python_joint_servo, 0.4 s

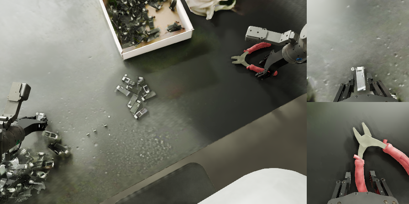R joints 38 79 -75 -82 44 29 33, 347 -465 18, 20 16 -97, 64 -77 1, 40. L joints -44 48 65 -75 -53 40 -13, 522 246 17, 42 -29 -86, -58 -82 0, 27. Camera 145 41 885, 29 -15 -95, -46 -89 0
right.servo_j([0.670, 1.376, -1.313, -1.430, 0.764, 0.498, 0.572])
right.gripper.move(0.040)
left.servo_j([-0.763, 0.832, 1.138, -1.306, -0.921, 0.706, -0.224])
left.gripper.move(0.027)

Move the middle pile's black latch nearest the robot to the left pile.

right.servo_j([0.684, 1.409, -1.301, -1.471, 0.764, 0.525, 0.589])
right.gripper.move(0.044)
left.servo_j([-0.770, 0.851, 1.124, -1.354, -0.939, 0.747, -0.206])
left.gripper.move(0.030)
